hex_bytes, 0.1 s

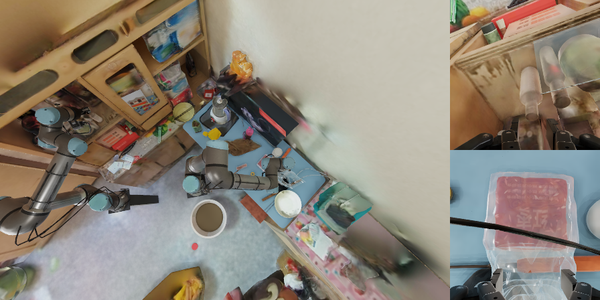R 396 1336 210, 3 100 3, 66 -4 75, 70. L -865 964 507, -21 84 51, -92 0 -38, 36. Camera 1425, 0 96 26, 100 0 0

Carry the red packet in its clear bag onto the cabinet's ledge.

7FF7FF80A80080080032B8037FE81180080080096C
